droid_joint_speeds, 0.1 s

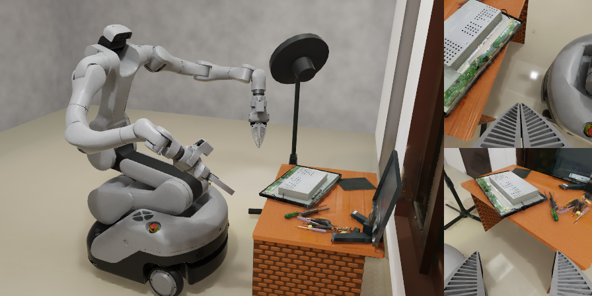R joints -55 -45 -9 -102 12 -47 57, 449 -189 122, 45 59 -67, 79 -61 0, 119. L joints 32 65 36 -95 -11 43 -74, 403 300 122, 19 -40 -90, -90 -44 0, 0. Base. Camera 1127 -1601 847, -41 85 -34, 90 44 0

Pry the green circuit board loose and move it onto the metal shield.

[0.00, 0.00, 0.00, 0.00, 0.00, 0.00, 0.00, 0.01, 0.00, 0.00, 0.00, 0.00, 0.00, 0.00, 0.00, 1.00, 0.048, 0.016, -0.02]
